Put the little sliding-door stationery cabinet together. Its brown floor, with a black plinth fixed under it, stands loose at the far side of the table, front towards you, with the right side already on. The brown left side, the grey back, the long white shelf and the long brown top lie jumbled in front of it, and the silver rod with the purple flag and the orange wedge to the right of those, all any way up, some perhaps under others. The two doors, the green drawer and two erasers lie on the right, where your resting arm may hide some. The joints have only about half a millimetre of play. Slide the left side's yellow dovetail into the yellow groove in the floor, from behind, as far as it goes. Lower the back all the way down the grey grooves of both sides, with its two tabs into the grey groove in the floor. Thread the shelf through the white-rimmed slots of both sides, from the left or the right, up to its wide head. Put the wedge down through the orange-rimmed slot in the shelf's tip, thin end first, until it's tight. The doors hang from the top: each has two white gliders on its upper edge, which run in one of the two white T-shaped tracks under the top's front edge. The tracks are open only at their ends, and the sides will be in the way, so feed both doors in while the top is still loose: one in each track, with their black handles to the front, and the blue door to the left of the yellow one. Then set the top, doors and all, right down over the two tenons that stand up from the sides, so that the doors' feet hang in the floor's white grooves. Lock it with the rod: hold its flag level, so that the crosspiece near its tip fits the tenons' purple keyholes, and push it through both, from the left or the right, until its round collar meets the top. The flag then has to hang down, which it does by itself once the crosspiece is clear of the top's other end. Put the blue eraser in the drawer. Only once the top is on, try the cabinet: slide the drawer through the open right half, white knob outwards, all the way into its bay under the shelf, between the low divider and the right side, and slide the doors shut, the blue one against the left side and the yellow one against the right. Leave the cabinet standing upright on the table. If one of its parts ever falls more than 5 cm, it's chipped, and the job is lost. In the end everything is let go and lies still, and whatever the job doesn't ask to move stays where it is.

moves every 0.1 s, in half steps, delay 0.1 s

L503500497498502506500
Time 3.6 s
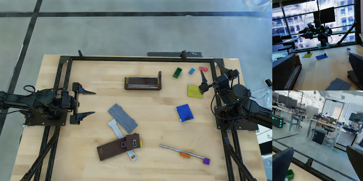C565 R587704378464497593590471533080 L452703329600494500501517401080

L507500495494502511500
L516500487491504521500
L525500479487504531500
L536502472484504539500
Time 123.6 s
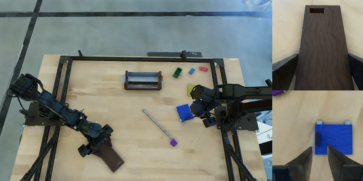C565 R572742329465593491470498595022 L459755285548571449427499431070

R485536493
R479548491
R482548490
R485540493
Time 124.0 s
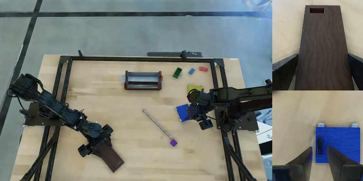C565 R569749327465593491469498595022 L459755285548571449427499431070

R491524498
R496514499
R498506499
hold
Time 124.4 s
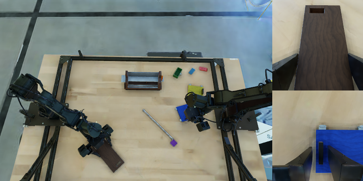C565 R567754327465593491470498595022 L459755285548571449427499431070

R500500500501502498478
R497498500500502500478
R499500502500500500490
R499500502500500500495
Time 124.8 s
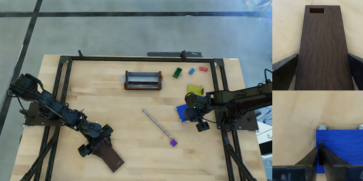C565 R567754327465593491471498596006 L459755285548571449427499431070

R500500500500500500495
R501500498500500500495
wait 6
R500492500 L500494500
R499484502 L500488500
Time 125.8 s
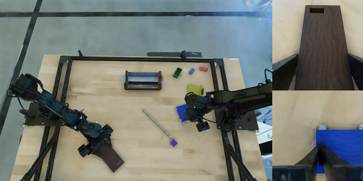C565 R567754327465593491470498595006 L459755285548571449427499431070

R484468507503504505495 L511470509499492502490
R469456513507506511495 L520454516497484503490
R433448531513512521495 L538444545494460508490
R406446545519518531495 L551440567492440509490
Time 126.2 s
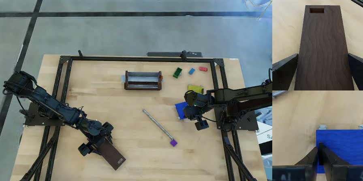C565 R562747328460592495473493596006 L462749287550572452433497426070

R382442556521526541495 L559438595487422510490
R374442559523530545495 L559436608484414507490
R374438562522532549495 L546436618481410505490
R377432562519534552495 L536432620480410502490
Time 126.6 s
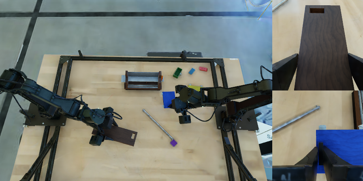C565 R542738338441579514491476597006 L471738303564572474474489404070

R388436561514536553495 L519430625480412496490
R398442558511538556495 L508426626478414492490
R416458552508538556495 L493430613480422489490
R431468549507536555495 L486436599482430488490
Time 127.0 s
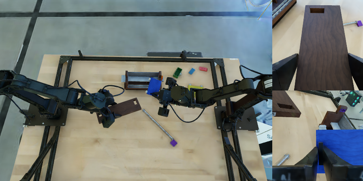C565 R517726351422547542530468590006 L476723331571570512540474412070

R452478546502536554495 L486454571488450490490
R464482543498534556495 L488470547494466492490
R479490535495532553495 L495486519498486496490
R490494525496528549495 L499494504
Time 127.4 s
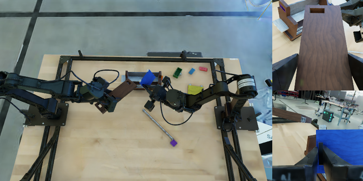C565 R507722361423516562560484578006 L473715344568567530564466431070

R489500507498520534495 L501498498
R485500493497512523495
R483500486497504510495
R486500486
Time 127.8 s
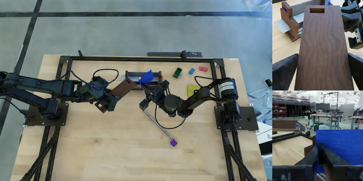C565 R504722361430501571571500570006 L473714344568567531565466432070

R492498494
hold
hold
hold
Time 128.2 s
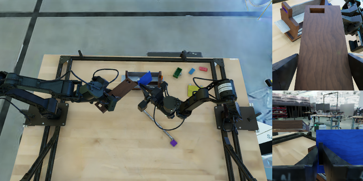C565 R503722360430501571571501570006 L474714344568567531564466432070

hold
R495500496
R494500495
R492502491502502501495
R489500485
R492500488
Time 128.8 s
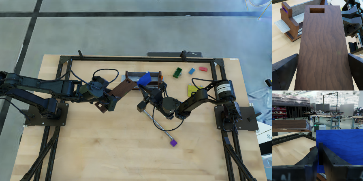C565 R502722359430500572572501570006 L474714344568567531564465432070

R494500492502502501495
hold
hold
hold
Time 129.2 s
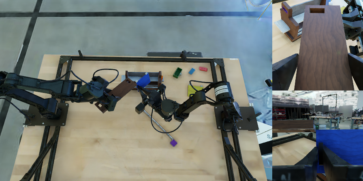C565 R500722357431499572572501569006 L474714344568567530564465432070

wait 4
R498500499
R497500497
R494500495
R489502491
R487500487
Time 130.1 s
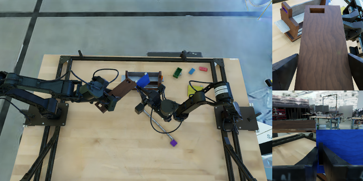C565 R499722357431499572572501569006 L474714344568567530564465432070

R488500490501498498495
R491500492
R495500493
hold
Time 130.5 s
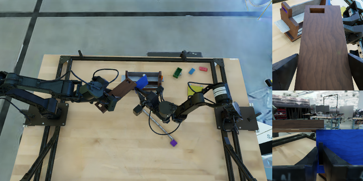C565 R498722355431499572572500569006 L474714344568567530564465432070

hold
hold
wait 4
R497500497
R492502494
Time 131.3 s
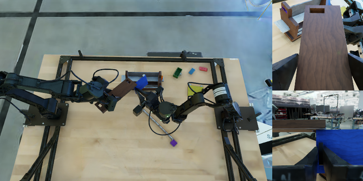C565 R497722354430499572572500570006 L474714344568567530564465432070

R483500486
R478498479
R473498476498500499495
R470500473
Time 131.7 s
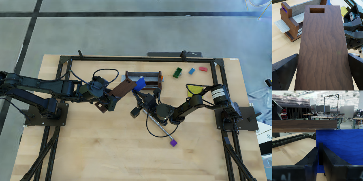C565 R494721351430499572572500570006 L474714344568567530564465432070

R469500472
R469500472
R473500473
R476500475
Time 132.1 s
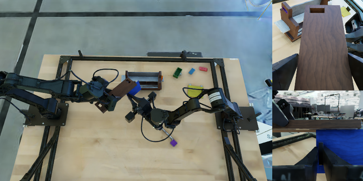C565 R488721346430499572572500570006 L474714344568567530564465432070

R483500483
R488500490
R494500495
hold
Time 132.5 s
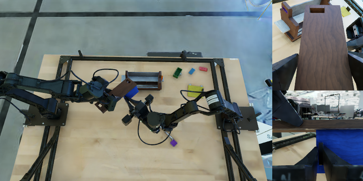C565 R485721343430499572572500570006 L473714344568567530564466432070

hold
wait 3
R495500496
R490500490
R477500478
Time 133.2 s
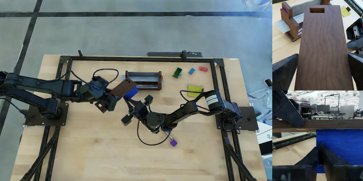C565 R484722342431499572572500569006 L473714344568567531564466432070

R467498471
R461498463
R458498460499498502495
R455498458
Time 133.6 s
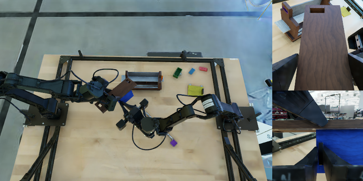C565 R477722336430499572572500570006 L473714344568567531565466432070

R456498459
R461498460
R465498464
R473498476
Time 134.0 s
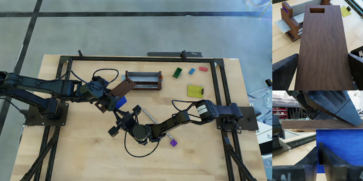C565 R469722328430499572572500570006 L473714344568567531565466432070

R481500482
R491502492
R497502497
hold
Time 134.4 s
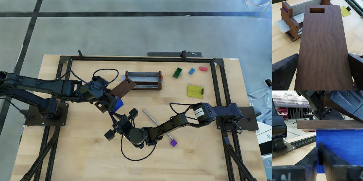C565 R466722325430499572572501570006 L473714344568567531565466432070

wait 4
R500500500500500500514
R500500500500500500510
R500500500500500500507
hold
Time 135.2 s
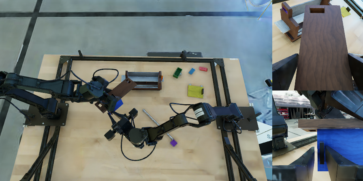C565 R466722325430499571571500570015 L474714344568567531564465432070

hold
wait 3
R505498494
R510500488
R531500466
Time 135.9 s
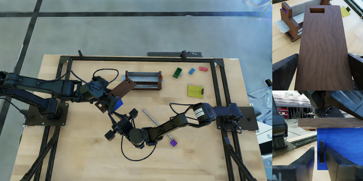C565 R466722324430499571571500570015 L474714344568567531564465432070

R549502447
R560490459500500497506
R561478483501502493506
R553458543500504487500
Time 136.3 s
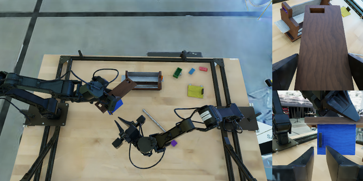C565 R476721316430500571571499570018 L474714344568567531564465432070

R544450585497502482500
R550448616494502479500
R563456622491504477500
R583472617488506474500
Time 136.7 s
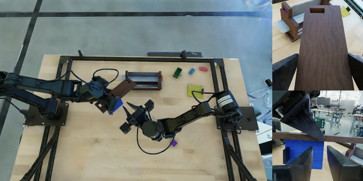C565 R486711334432511573572491569020 L474714344568567531564465432070

R596484610485508475500
R610500596481508476500
R619508585479510478500
R628522571477512478500
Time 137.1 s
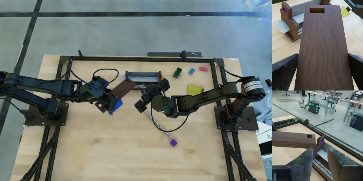C565 R506708355440531574574487566020 L474714344568567531564465432070

R635528562475512480500
R637540550474514478500
R633546542471516479500
R628562540464522478500
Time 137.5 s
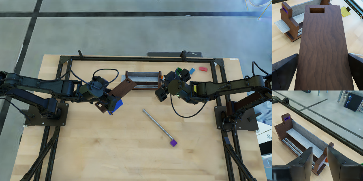C565 R533714367454552572579486560020 L474714344568567531564465432070

R622572541457528477500
R623580533447536477500
R626582529441540477500
R628574504436548484500
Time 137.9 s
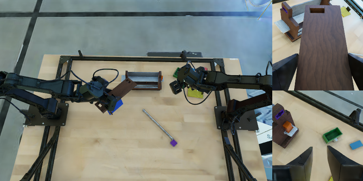C565 R559728375479579558589490545020 L474714344568567531564465432070

R629564484432554488500
R611546462433554494500
R595530454438554500500
R561516460456540503500
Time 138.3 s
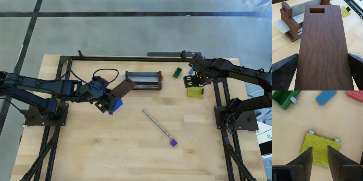C565 R584739370500598519599497512020 L474714344568567531564465432070

R536508472472528503500
R514502486487512500500
R505500497496504499500
hold
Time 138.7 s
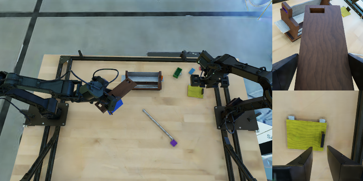C565 R590740365501600501600499495020 L474714344568567531564465432070

hold
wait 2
R502510501502504501500
R503520500502506501500
R506540499500510500500
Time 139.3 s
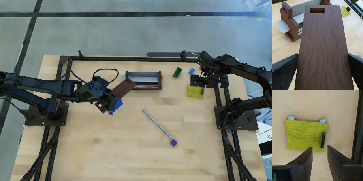C565 R590742365501600502600499494020 L474714344568567531564465432070

R506554499500512500500
R506552499500508500500
R503544500
R501528498
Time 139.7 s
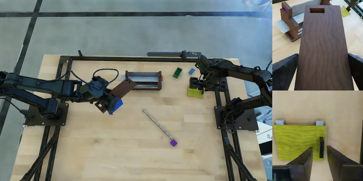C565 R591751365501600502599499488020 L474714344568567531564465432070

R500516500
R502506501
hold
R500500500500502500479
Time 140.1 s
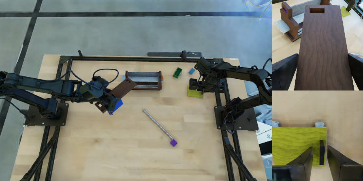C565 R592754365501600502599499488020 L474714344568567531564465432070

R500500500500502500479
R500500500500500500490
R501500498500500500495
R501500498500500500495
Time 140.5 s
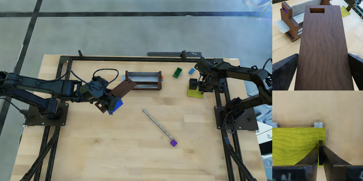C565 R592754365501600502599499487006 L474714344568567531564465432070

R500500500500500500495
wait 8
R500494500
R500486500
R491474508507494501495
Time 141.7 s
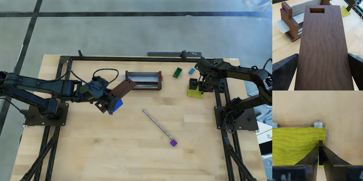C565 R592753365501600502599499487006 L474714344568567531564465432070

R482464516514488501495
R456462531532472503495
R437464542546458504495
R408462543560448508495
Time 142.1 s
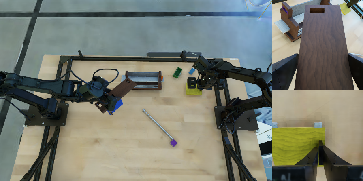C565 R586747369499599516600500501006 L474714344568567531564465432070

R389456538568444512495
R375444517570446516495
R375430501568450522495
R382418473561458527495
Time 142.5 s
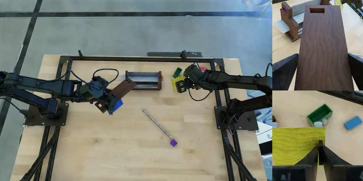C565 R564738375477581554592500540006 L474714344568567531564465432070

R392412458557462531495
R405412445549468532495
R419414441542474534495
R423438468530482527495
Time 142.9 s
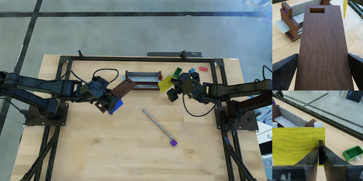C565 R543722367446548569578498562006 L474714344568567531564465432070

R423464496519490521495
R425498534510496510495
R425518550505498507495
R439522540
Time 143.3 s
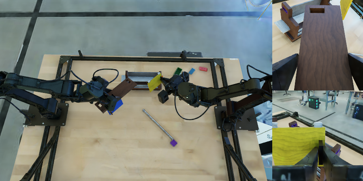C565 R527717368437533570574499567006 L474714344568567531564465432070

R452514515
R470506499
R482500490
R491498492
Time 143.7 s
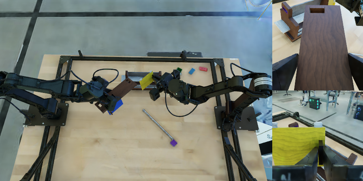C565 R519721371436532570574499567006 L474714344568567531564465432070

R497498497
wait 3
R498498499
R495500496
R494500495497498500495
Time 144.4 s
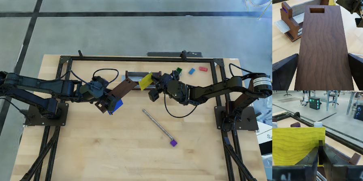C565 R518721370436532570574499567006 L474714344568567531564465432070

R491502492
R490502490
R490502490498500499495
R492502494
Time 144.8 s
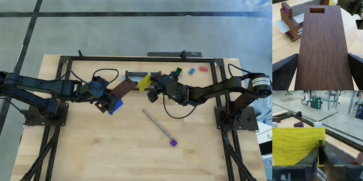C565 R517721369436533569573500568006 L474714344568567531564465432070

R495502496
R497500497
hold
hold
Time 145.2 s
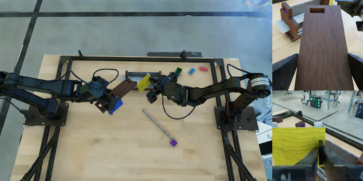C565 R516721368436534569573500568006 L474714344568567531564465432070

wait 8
R501502498
hold
hold
hold
hold
hold
hold
R498498499
R497500497
R492500494
R488498490
R489498488
